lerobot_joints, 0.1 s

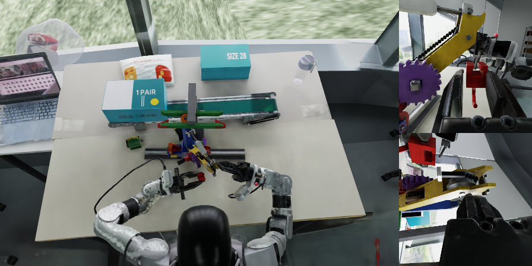R joints -36 -30 -10 13 -33 -78 15, 279 -50 226, 26 93 27, -21 -22 95, 0. L joints -64 68 -95 -7 -84 -51 -38, 248 13 176, 17 -96 22, -99 -16 5, 22. Camera -30 8 1063, 45 0 -90, -3 -100 -2
{"right_j1.pos": -35.8, "right_j2.pos": -30.0, "right_j3.pos": -10.2, "right_j4.pos": 12.9, "right_j5.pos": -33.4, "right_j6.pos": -77.9, "right_j7.pos": 14.7, "right_grip.pos": 0, "left_j1.pos": -64.1, "left_j2.pos": 68.0, "left_j3.pos": -95.0, "left_j4.pos": -6.8, "left_j5.pos": -83.9, "left_j6.pos": -50.9, "left_j7.pos": -37.6, "left_grip.pos": 26}

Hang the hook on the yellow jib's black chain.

{"right_j1.pos": -35.8, "right_j2.pos": -30.0, "right_j3.pos": -10.2, "right_j4.pos": 12.9, "right_j5.pos": -33.4, "right_j6.pos": -77.9, "right_j7.pos": 14.7, "right_grip.pos": 0, "left_j1.pos": -64.6, "left_j2.pos": 67.1, "left_j3.pos": -94.9, "left_j4.pos": -6.5, "left_j5.pos": -83.7, "left_j6.pos": -50.8, "left_j7.pos": -37.1, "left_grip.pos": 0}
